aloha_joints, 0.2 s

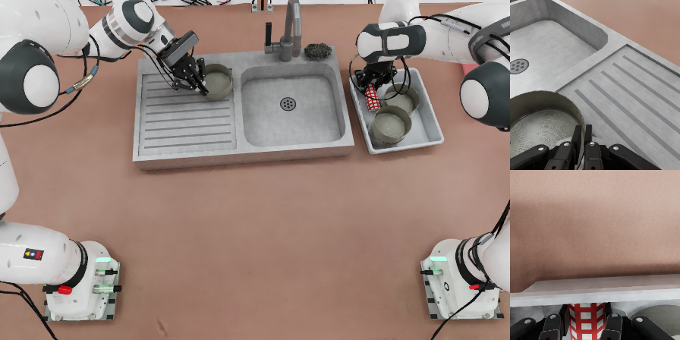R joints 23 42 -9 -99 11 130 2, 593 -360 17, -17 -2 -99, 11 -99 0, 38. L joints -9 40 -11 -95 -36 110 132, 531 201 110, -44 -55 -70, -78 63 0, 9. Camera -99 33 1037, 36 1 -93, 0 -100 -1
[-0.153, 0.705, -0.185, -1.651, -0.630, 1.928, 2.301, 0.10, 0.409, 0.730, -0.163, -1.733, 0.198, 2.266, 0.035, 0.43]

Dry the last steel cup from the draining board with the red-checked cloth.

[-0.151, 0.605, -0.192, -1.701, -0.637, 1.885, 2.262, 0.00, 0.419, 0.617, -0.180, -1.764, 0.174, 2.182, 0.047, 0.00]
